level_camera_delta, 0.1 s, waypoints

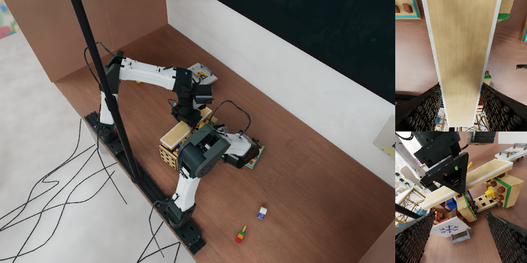R 28 929 624, -68 32 66, 73 41 55, 90. L -42 925 708, 1 100 -1, 76 -2 -65, 63. Camera 1070, 0 81 59, 100 0 0

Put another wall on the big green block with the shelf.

R500500500500501499501 L500505500500499500459
